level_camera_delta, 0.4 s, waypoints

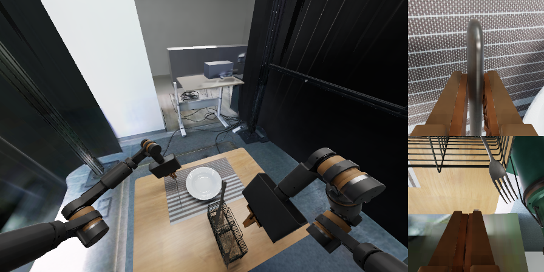R 132 468 142, -44 88 -17, 35 0 -94, 0. L -177 679 446, 30 95 3, 90 -29 33, 7. Base. Camera 741, 0 64 77, 100 0 0

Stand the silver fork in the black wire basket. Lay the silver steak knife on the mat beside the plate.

R495510489505496500542 L501510499500500499493 B500500500
